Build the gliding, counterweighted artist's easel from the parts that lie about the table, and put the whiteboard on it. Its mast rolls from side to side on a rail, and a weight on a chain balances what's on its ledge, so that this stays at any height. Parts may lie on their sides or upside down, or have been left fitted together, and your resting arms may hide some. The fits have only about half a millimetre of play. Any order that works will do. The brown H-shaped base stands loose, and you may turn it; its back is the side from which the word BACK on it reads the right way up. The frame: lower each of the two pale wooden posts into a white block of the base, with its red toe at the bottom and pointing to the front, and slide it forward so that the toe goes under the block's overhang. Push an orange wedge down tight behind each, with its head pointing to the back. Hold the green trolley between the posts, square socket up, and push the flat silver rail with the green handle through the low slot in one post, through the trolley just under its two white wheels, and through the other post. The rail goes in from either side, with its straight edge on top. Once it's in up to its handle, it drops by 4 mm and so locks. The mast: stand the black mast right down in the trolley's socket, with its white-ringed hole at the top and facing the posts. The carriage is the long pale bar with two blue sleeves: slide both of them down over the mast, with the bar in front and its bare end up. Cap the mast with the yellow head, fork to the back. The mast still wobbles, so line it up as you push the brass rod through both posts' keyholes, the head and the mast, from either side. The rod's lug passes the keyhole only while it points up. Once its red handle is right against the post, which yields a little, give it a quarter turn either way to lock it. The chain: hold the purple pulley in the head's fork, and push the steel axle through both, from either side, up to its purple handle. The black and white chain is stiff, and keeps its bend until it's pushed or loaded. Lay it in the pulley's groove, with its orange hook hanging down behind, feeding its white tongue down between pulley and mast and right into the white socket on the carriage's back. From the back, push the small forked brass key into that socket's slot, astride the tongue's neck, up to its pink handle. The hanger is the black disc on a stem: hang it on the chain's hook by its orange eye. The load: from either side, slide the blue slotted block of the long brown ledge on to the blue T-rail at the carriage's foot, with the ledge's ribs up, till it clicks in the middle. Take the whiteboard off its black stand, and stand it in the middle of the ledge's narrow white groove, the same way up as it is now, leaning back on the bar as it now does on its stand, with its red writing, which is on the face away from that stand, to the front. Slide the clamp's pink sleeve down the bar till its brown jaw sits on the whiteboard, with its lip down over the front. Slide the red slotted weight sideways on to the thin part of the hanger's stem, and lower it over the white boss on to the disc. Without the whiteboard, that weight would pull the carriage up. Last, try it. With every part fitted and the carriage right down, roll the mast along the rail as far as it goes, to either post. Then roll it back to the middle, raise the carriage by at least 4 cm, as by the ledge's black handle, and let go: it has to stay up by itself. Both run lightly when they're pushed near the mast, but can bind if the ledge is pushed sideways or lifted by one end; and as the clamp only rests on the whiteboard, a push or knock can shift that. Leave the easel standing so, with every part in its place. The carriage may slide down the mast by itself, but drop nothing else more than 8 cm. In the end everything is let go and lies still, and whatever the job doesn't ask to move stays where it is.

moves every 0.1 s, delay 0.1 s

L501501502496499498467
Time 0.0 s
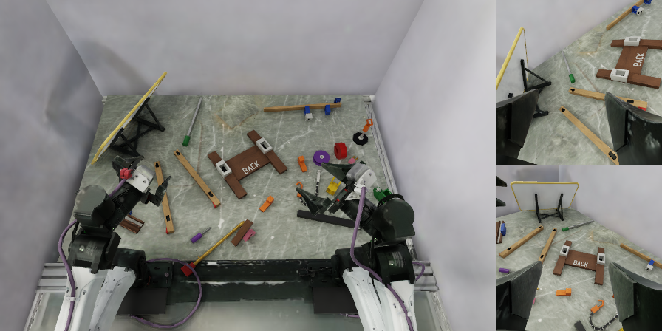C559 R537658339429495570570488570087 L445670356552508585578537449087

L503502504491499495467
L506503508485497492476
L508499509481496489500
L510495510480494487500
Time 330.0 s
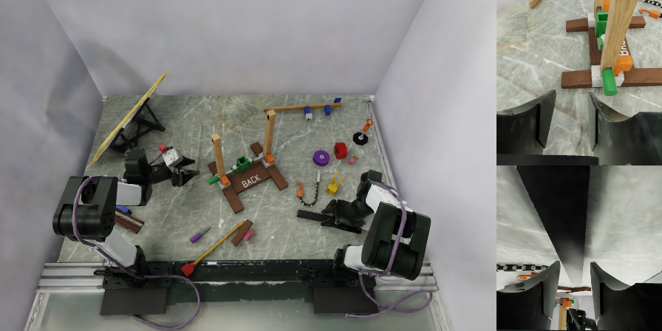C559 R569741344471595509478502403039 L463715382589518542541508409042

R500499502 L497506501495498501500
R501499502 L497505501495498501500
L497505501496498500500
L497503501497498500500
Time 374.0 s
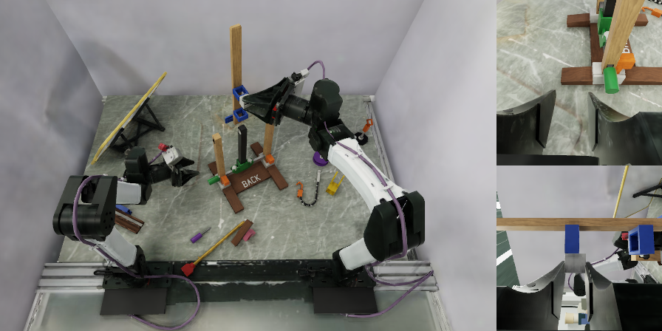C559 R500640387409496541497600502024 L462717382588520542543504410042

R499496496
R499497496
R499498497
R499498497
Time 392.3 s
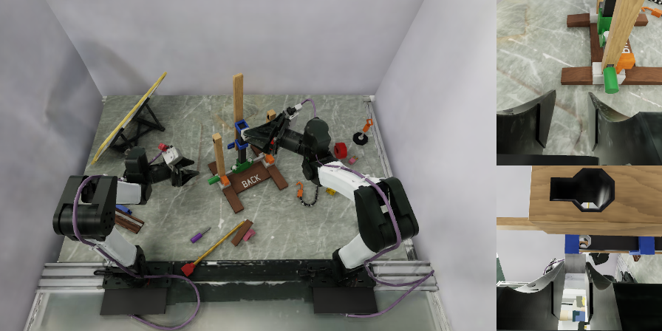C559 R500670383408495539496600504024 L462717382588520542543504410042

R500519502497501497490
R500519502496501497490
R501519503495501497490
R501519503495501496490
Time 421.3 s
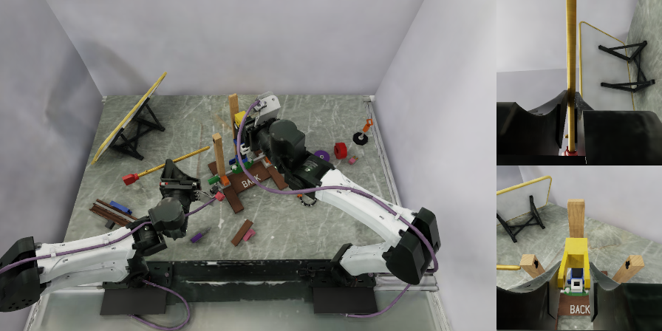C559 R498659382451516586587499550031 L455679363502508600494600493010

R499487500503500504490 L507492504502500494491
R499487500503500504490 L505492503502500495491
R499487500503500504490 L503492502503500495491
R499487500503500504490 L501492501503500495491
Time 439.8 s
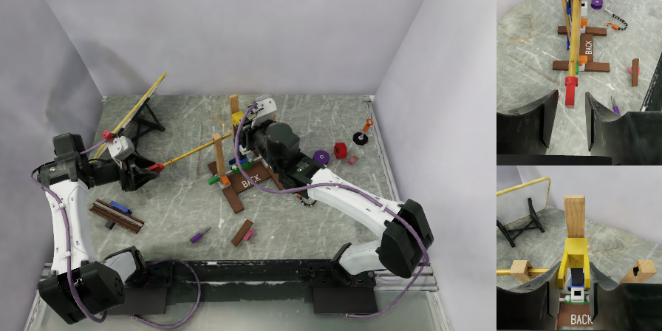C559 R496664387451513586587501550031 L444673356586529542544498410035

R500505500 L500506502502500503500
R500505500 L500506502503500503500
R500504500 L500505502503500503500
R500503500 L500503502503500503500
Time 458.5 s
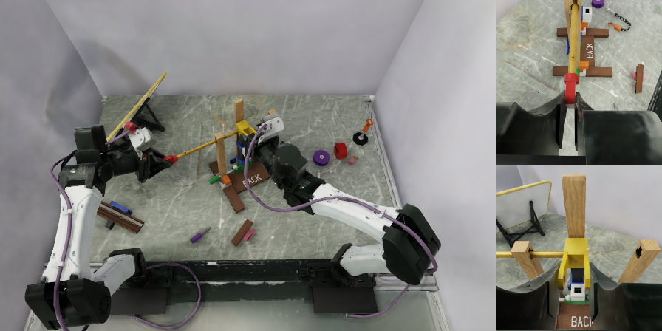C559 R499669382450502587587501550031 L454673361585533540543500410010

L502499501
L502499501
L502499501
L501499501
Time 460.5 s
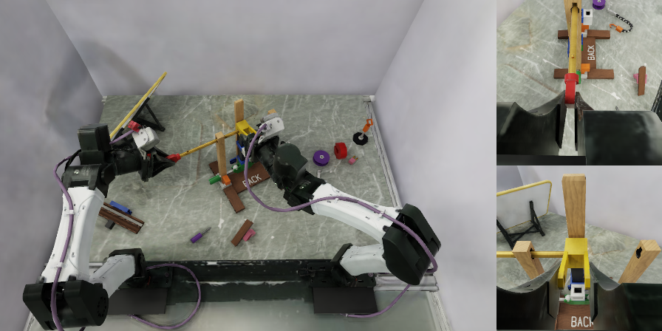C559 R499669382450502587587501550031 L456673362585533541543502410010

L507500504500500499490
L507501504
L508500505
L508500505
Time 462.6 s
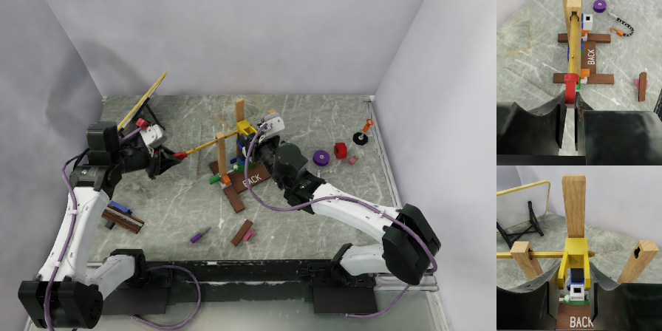C559 R499669383451502587587501549031 L459673364585533542544501410010

R500496500 L498504501
R500492500502500501495 L498503501
R501487500503500502500 L497503501
R500485500504500502500 L497503500
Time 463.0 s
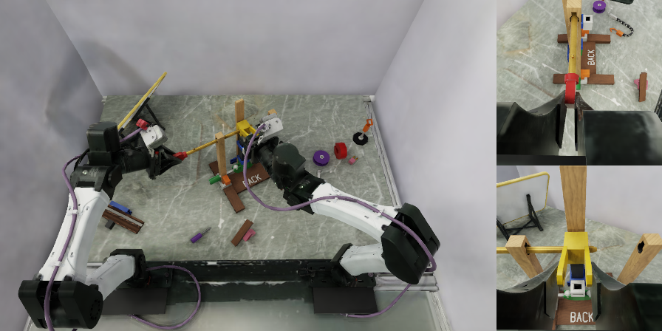C559 R499672383451506587587501549035 L460673364585532541543502410010

R500485500504500503500 L497503500
R500484500504500503500 L497503500
R501483501505500503500 L497503500
R501484501505500503500 L497502500
R501483501505500503500 L498502500
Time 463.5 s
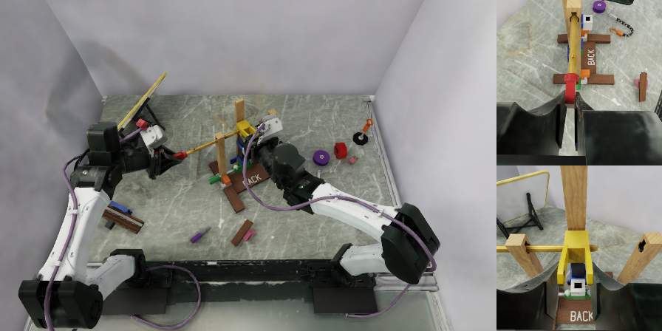C559 R499673382451507587587501549035 L460673364585532541543502410010

R501484501505500503500 L499502500
R501483501505500503500 L499502499
R501484501505501503500 L499502500
R501483501505501503500 L499502500
R501484501505501503500 L499502500
R501483501505501503500 L498502500
R501483501505501503500 L498502500
R501483501505500503500 L499502500
R502483501505501503500 L499502499
R502483501505501503500 L499502499
R502483502505501503500 L499502500
R502483502505501503500 L499502499
R502483501505501503500 L499502499
R502483502505501503500 L499502499
R502483502505501503500 L499502499
R502483502505501503500 L499502499
R502483502505501503500 L499502499
R502483502505501503500 L499502499
R502483502505501503500 L499502499
R502484501504501503500 L500502500
R502485501504501503500
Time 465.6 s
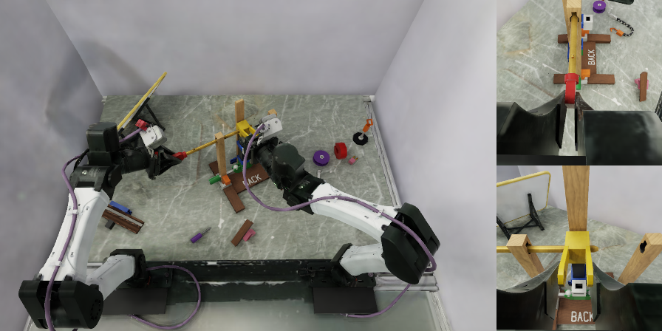C559 R499672382450505587587501550035 L459673364585532541543502410010

R502488501503500502500
R502491500 L500502500
R502492500 L499502500
R501492499
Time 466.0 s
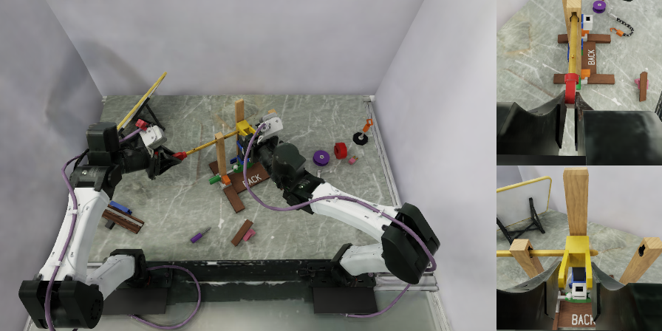C559 R499671382450504587587502550035 L459673364585532541543502410010

R502494500 L499500500498500502490
R502495500 L500499500497500503490
R502495500 L502498501497500503490
R501496499 L503499503497499502490
R501497499 L506500504498499502490
R502497499 L508500505
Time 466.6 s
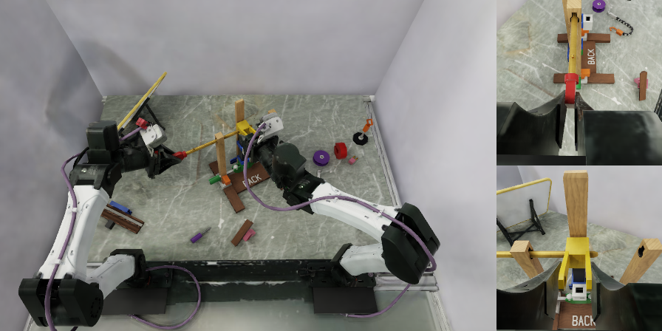C559 R499670383450504587587502550035 L460673364585533541542502409010

R502497499 L509500506
R501497499 L510500507498499501490
R501497499 L510499507497499501490
R501497499 L510499507498498501490
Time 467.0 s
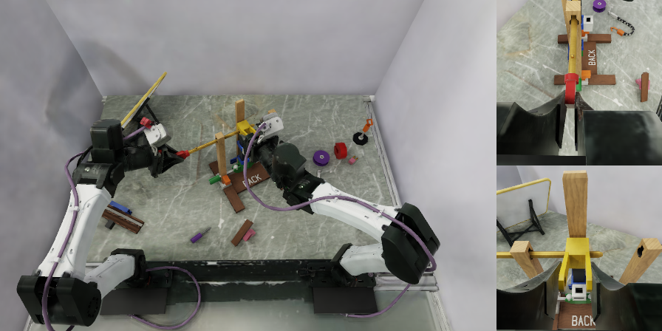C559 R499670383451504587587502549035 L462673365585534541542503409010

R501497499 L510499507498498501490
R501497499 L510498507
R501497499 L510499507
R501497499 L511499507
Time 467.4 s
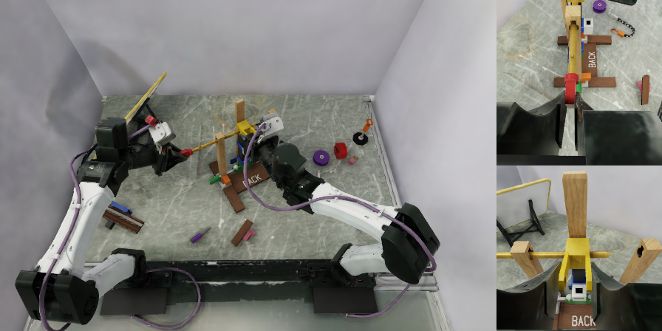C559 R499670383451503587587502549035 L464673366585534541542503409010

R501498499 L511498507
R501498499 L511498507
R501498499 L511498507
R501498499 L510498507
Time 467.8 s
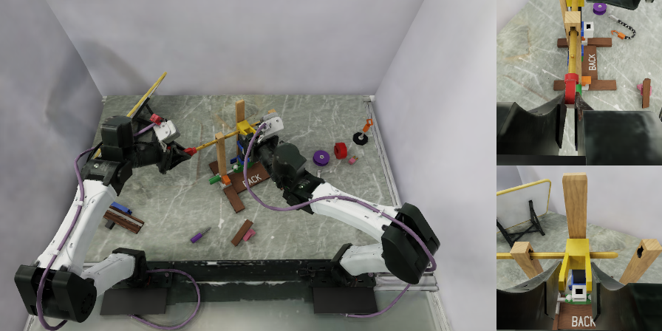C559 R499670383451503587587502549035 L467673368585534541542503409010

R501498498 L510498507
R501499498 L511498508
R501499499 L511498508
L511498508
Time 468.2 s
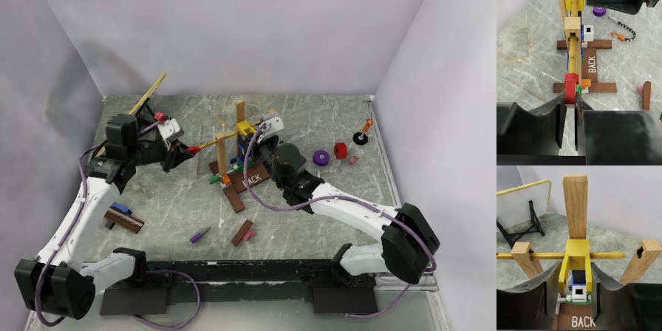C559 R499669383450503587587502549035 L469673369585534540542503409010

L508498506
L506498505
L504498504
L504498504
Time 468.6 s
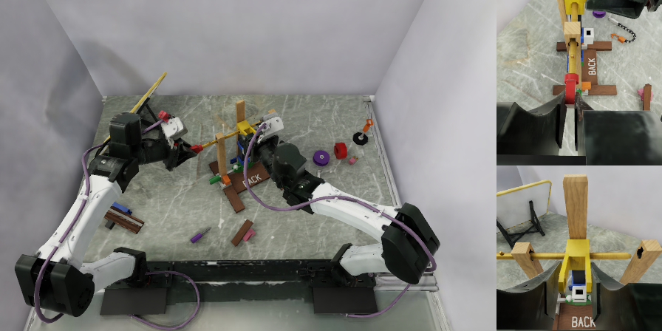C559 R499669383450503587587502550035 L470673370585534540542503409010

L503498504
L501499503
L500499502
R500502499 L500499502
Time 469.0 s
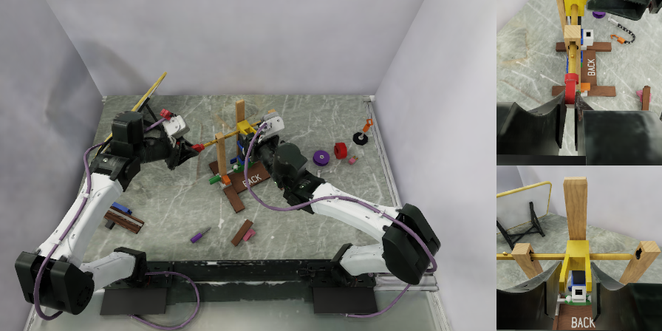C559 R499668382450502587587502550035 L471673370585535540542502409010

R500503499 L500499502
R500503499 L499499502
R500503499 L499499502
R500503499 L499499502
R500503499 L499499502
R500503499 L499499502
R500503500 L499499502
R500504500 L499499502
R499504500 L499499502
R499504500 L499499502
R499504500 L499499502
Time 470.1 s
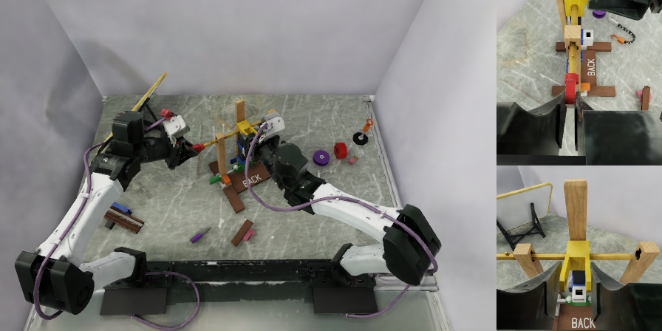C559 R499668382450501587587502550035 L471673370584535540543501410010

R500504500
R500504500
R500504501
R500504501
R500504500
R499503500
R499504500 L500499501501498500490
R500504500 L500499500500497500490
R500504501 L501499501
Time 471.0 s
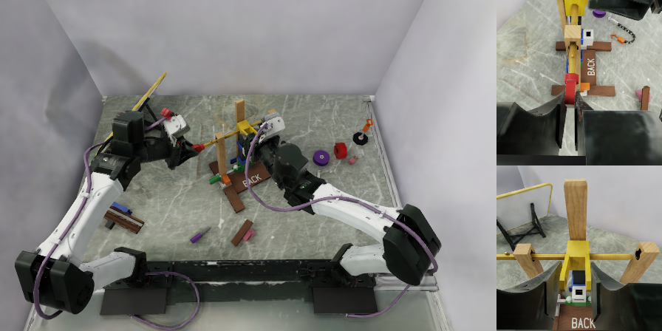C559 R499668382450501587587502550035 L471673370584536541543501410010

R500504501 L502499502
R500504500 L503499503
R499504500 L504499503
R499504500 L505499504
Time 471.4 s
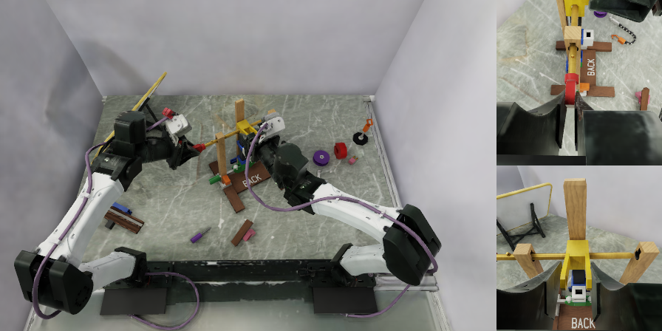C559 R499668382450501587587502550035 L472673371583536542545500411010

R500504501 L506499505
R500504501 L507499506
R500504501 L507499506
R499504500 L506498505
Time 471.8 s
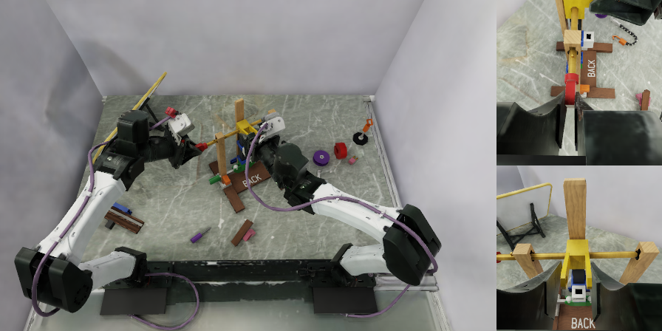C559 R499668382450501587587502550035 L474673372583537542545500411010

R499504500 L506498505
R500504500 L507498505
R500504501 L507498505
R500504501 L506498505
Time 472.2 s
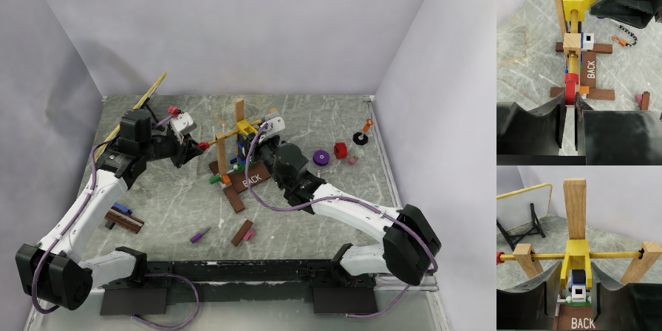C559 R499668382450501587587502550035 L475674372583537542545500411010

R500504501 L503498504
R500504501 L502498503
R501504501 L502498503
R501504501 L502498503
R501504501 L501498503
R500503500 L501498503
R500504500 L501498503
R500503500 L501498503
R501503501 L501498503
R501504501 L501498503
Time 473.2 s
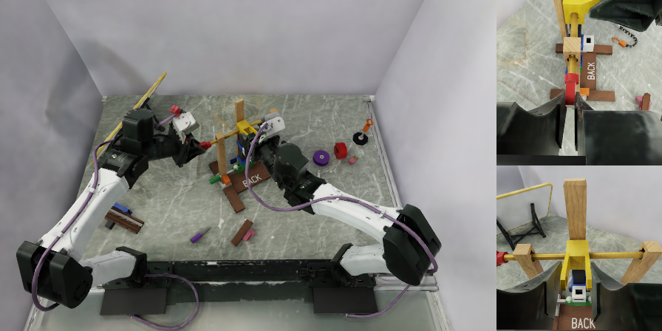C559 R499668382450501587587502550035 L476674373583537542545500411010

R501503501 L500498502
R501504501 L499498501
R500504501 L499498501
R500504501 L499498501
R500503500 L499498501
R501503501 L500498501
R501503501 L500498501
R501503501
R500503501 L499498501
R500503501 L499498501
R500503500 L499498501
R500503500 L500498500
R500503501
R501503501
R501503501 L502498501
R501503501 L504498502
R501503501 L505498504
R500503501 L507498505
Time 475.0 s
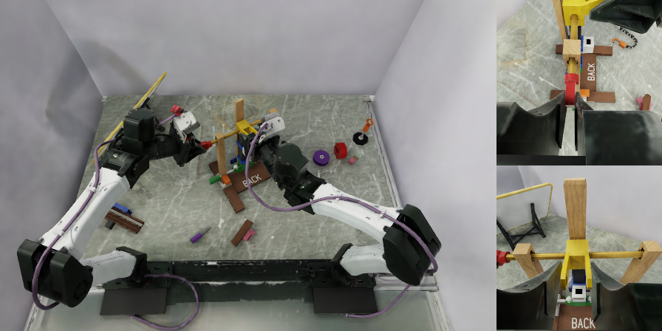C559 R499668382450501586587502550035 L476674373583537542545501411010

R500503500 L508498505
R500503500 L508498506
R500503501 L508498505
R501503501 L508498506
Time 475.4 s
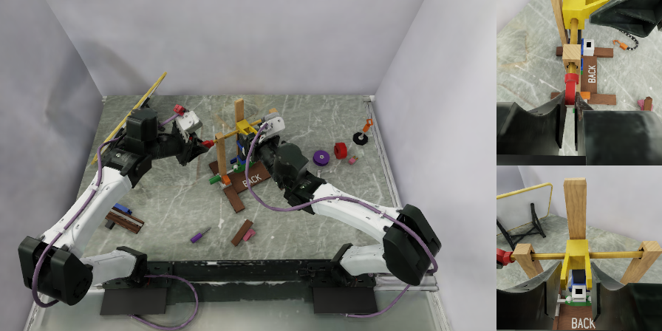C559 R499668382450501586587502550035 L478674374583536542545501411010

R500503501 L509498506
R500503501 L509498506
R500503500 L507498504
R500503501 L505498503
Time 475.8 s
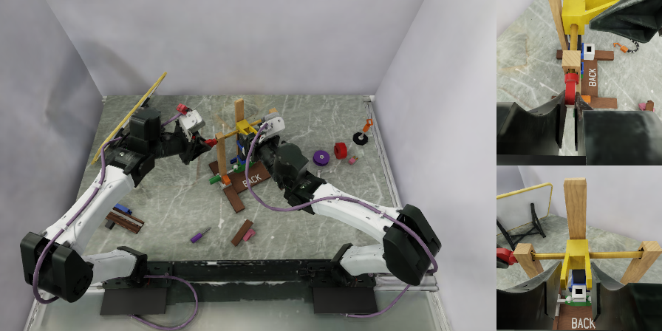C559 R499668382450501586587502550035 L480674375583535543545502411010

R501503501 L503498502
R501503501 L502498502
R500503501 L502498502
R500503500 L502498502
R500503500 L502498502
R500503501 L502498502
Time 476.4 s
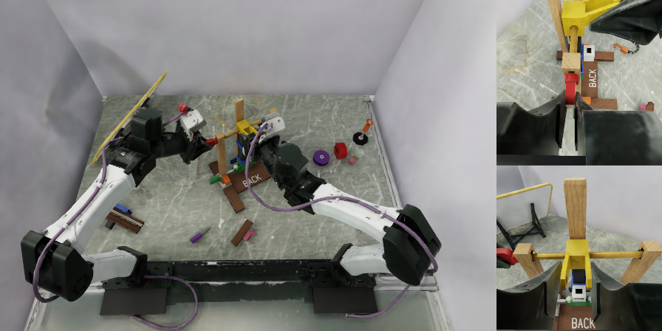C559 R499668382450501586587502550035 L480674376583535543545502411010

R501503501 L502498501
R501503501 L500500500
R500503501
R500503501
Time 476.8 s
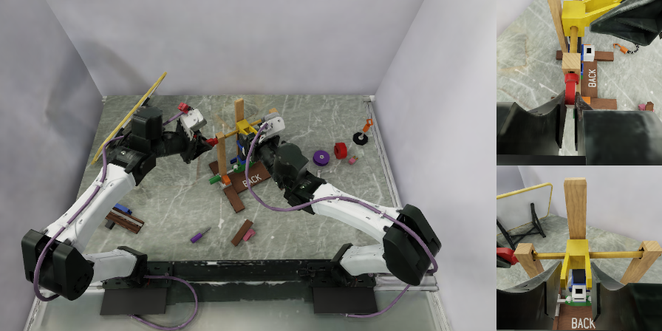C559 R499668382450501586587502550035 L480673376583535542545501411010

R500503500
R500503501
R500503501
R501503501
R501503501
R501503501
R500503501
R500503500
R500503500
R500503501
R501503501
R501503501
R500503501
R500503500
R500503500
R500503501
R501503501
R501503501
R500503501
R500503500
R500503500
R501503501
R501503501
R501503501
R500503500
R500503500
R500503500
R500503501
R500503501
R500503501
R500503501 L500500500504500501490
R500503501 L499500500507500503490
R500503500 L499500500513500506490
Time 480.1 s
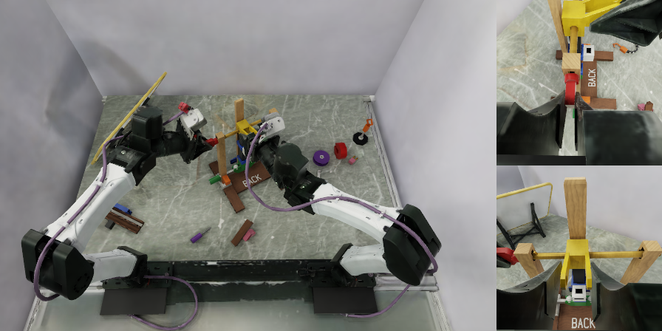C559 R499668382450501586587502550035 L481673376583536543545503411010

R500502500 L499500500518500509490
R500502500 L498500500522500511490
L497501501524500511490
L497500502527501512490
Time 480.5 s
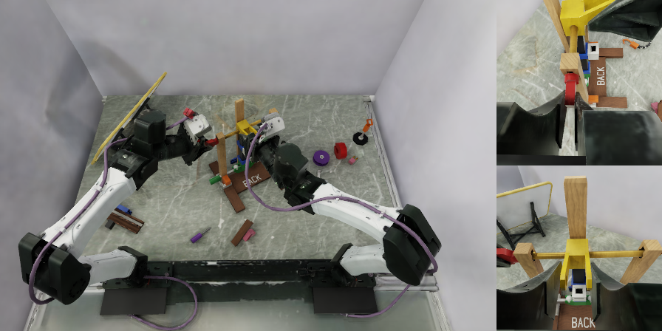C559 R499669382450502586587502550035 L481674375579537548545519413010

L497500502528501513490
L497500502529501514490
L496499502529501514490
L496499502530501514490
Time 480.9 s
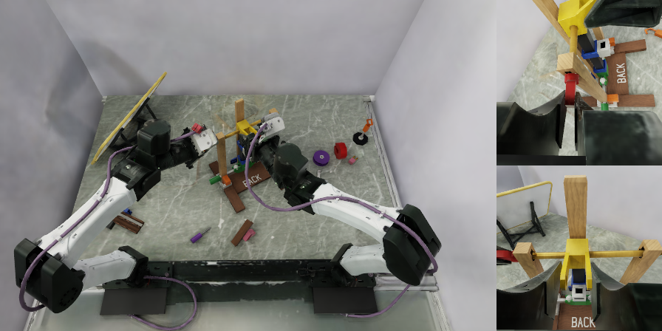C559 R499669382450502586587501550035 L481674375574535557540545420010

L496500502530501514490
L496499502530501514490
L496499502529501514490
L496499501529500514490
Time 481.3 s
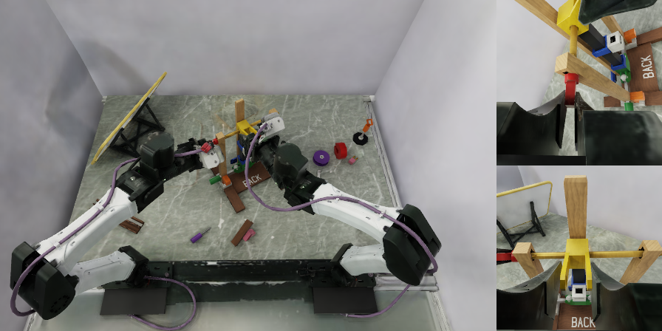C559 R499669382450502586587501550035 L481675374570530564531569434010

L496499501529500514490
L495499501529500515490
L495499501529500514490
L495499500529500515490
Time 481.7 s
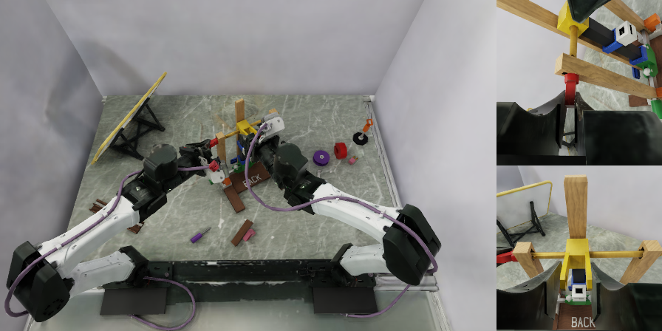C559 R499669382450502586587501550035 L481675375567523571520586454010

L495499500529500515490
L496499500528500514490
L496499499527500514490
L497499499525500513490
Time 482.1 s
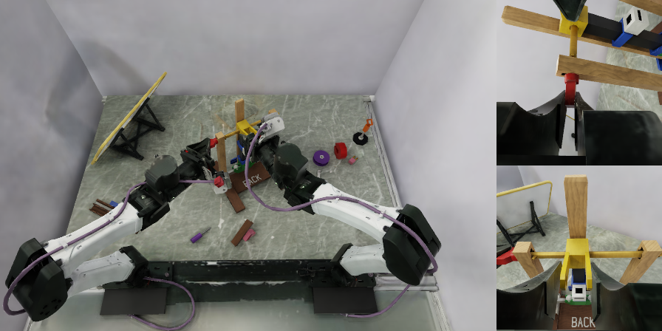C559 R499669382450502586587501550035 L481676375565514575507597476010

L497499499523500512490
L497500499520500510490
L497500498518500509490
L497500498513500507490
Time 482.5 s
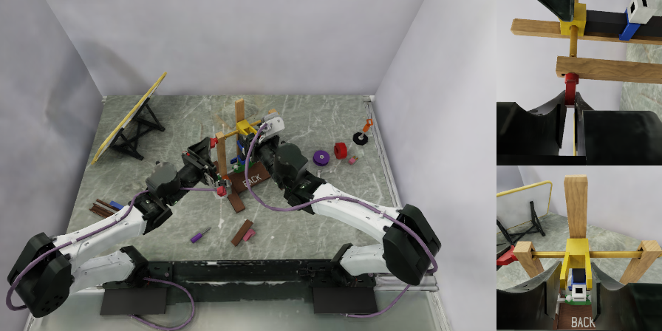C559 R499669382450502586587501550035 L481676375564507576497600493010

L497501498509500504490
L497501498506500503490
L497501498505500502490
L497501498505500502490
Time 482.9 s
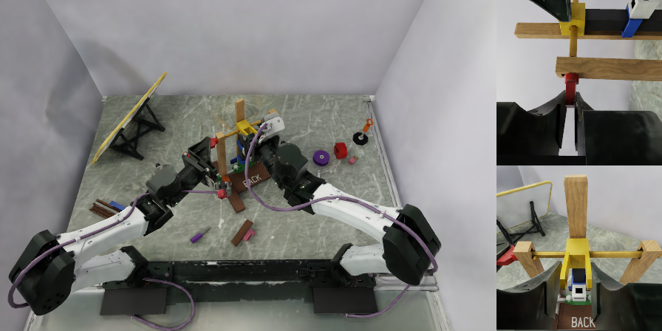C559 R499669382450502586587501550035 L481676375564506577494600497010

L497501498505500502490
L497501498505500502490
L497501498504500501490
L497501498504500501490
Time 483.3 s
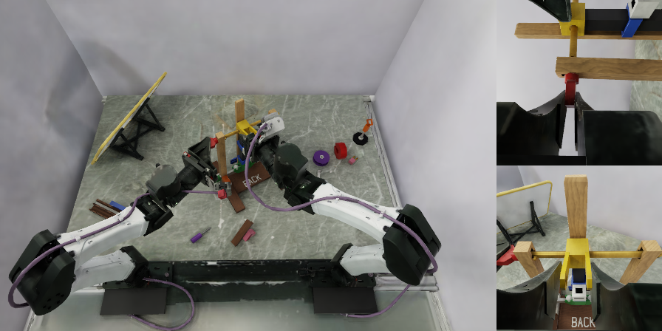C559 R499669382450502586587501550035 L481676375564505577494600499010

L498501498503500501490
L498501498
L498501498
L498501498
L498502498
L498502498
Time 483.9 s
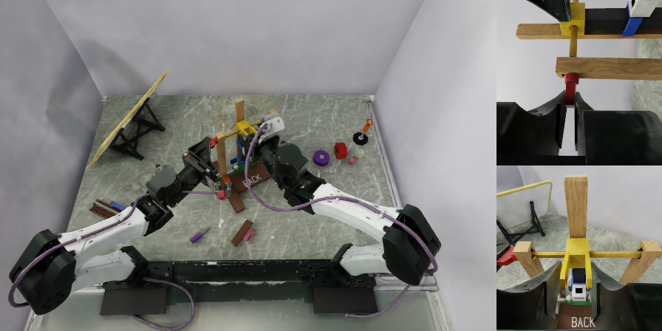C559 R499669382450502586587501550035 L481676375564505577493600500010

L498501498
L498501498
L498501498
L498501498
L498501499
L498501499
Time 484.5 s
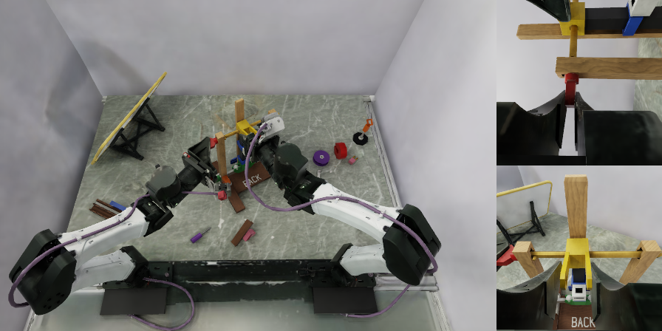C559 R499669382450502586587501550035 L480676375564504577492600501010

L498501499
L498501499
L498501499
L499501499
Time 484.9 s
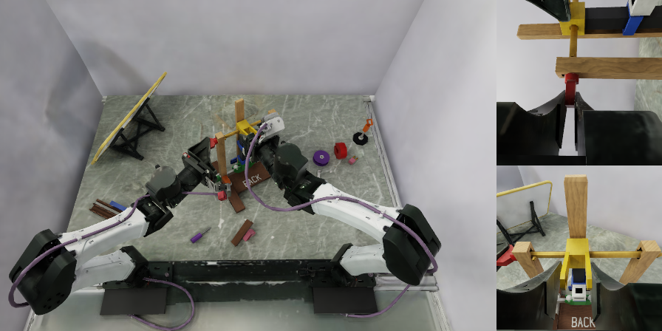C559 R499669382450502586587501550035 L480676375564504577492600501010

hold
hold
hold
R500500500500500500513 L499502500
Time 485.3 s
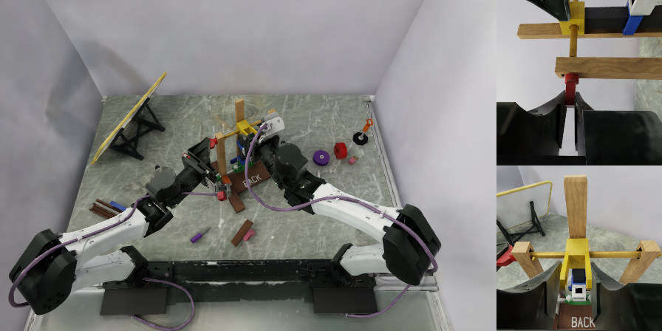C559 R499669382450502586587501550036 L480676375564504577492600502010

R500500500500500500513 L499504500
R500500500500500500510 L499504500500500500523
L499504500499500500523
L499504500499500500520
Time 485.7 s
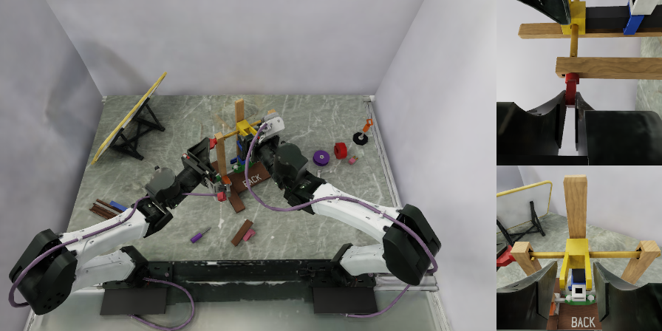C559 R499669382450502586587501550047 L480674374564500577494600505030

L500510501496500502500
L500514501495500503500
L500515501495500503500
L500515501495500503500
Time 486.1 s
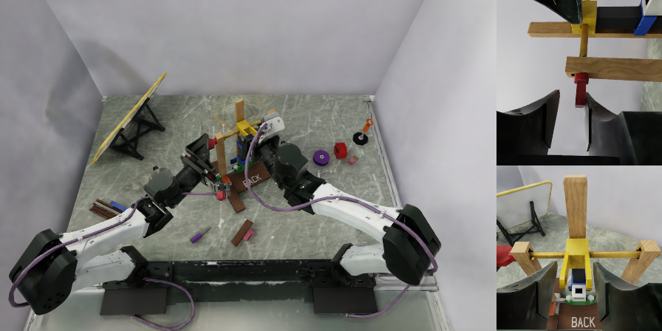C559 R499669382450502586587501550047 L480673374564498577495600506032

L500514501495500503500
L500514501495500503500
L500514501495500503500
L500515501495500503500
L500514501495500503500
L500514501495500503500
L500514501495500503500
L500514501495500503500
L500514501495500503500
L501514501495500503500
L501514500495500503500
L501512500496500502500
L500510501497500502500
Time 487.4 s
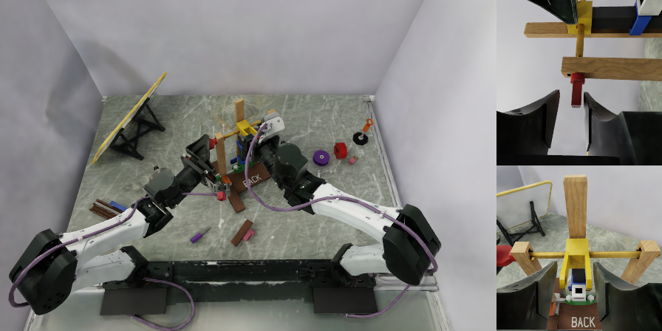C559 R499669382450502586587501550047 L480675374564501577494600504032

L500508501497500502500
L500508501497500502500
L501508500497500502500
L501507500
